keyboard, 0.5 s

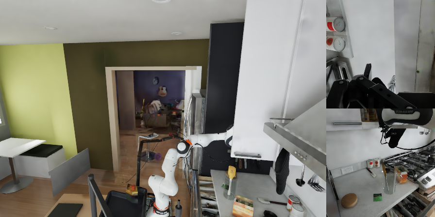R 821 604 1127, 84 50 -22, 47 -87 -16, 90. Camera 1117, 0 22 97, 100 0 0

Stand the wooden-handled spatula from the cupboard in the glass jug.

> a3 r28 s12 k1 e3 l7 x1
